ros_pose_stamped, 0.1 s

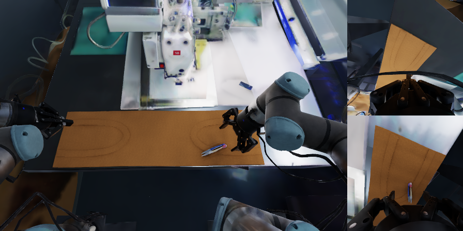R 324 -205 65, -11 32 -94, -94 -34 0, 88. L 356 344 149, 25 -52 -82, 91 42 1, 0. Camera 69 0 753, 46 -1 -89, -1 -100 1
right_pose: {position: {x: 0.3243, y: -0.2055, z: 0.0652}, orientation: {x: -0.806, y: 0.568, z: 0.137, w: 0.099}}
right_gripper: {position: 0.0876}
left_pose: {position: {x: 0.3560, y: 0.3437, z: 0.1485}, orientation: {x: 0.513, y: 0.803, z: -0.161, w: 0.257}}
left_gripper: {position: 0.0000}

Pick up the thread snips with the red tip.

right_pose: {position: {x: 0.3161, y: -0.1993, z: 0.0555}, orientation: {x: -0.822, y: 0.542, z: 0.146, w: 0.097}}
left_pose: {position: {x: 0.3558, y: 0.3438, z: 0.1486}, orientation: {x: 0.513, y: 0.803, z: -0.161, w: 0.257}}
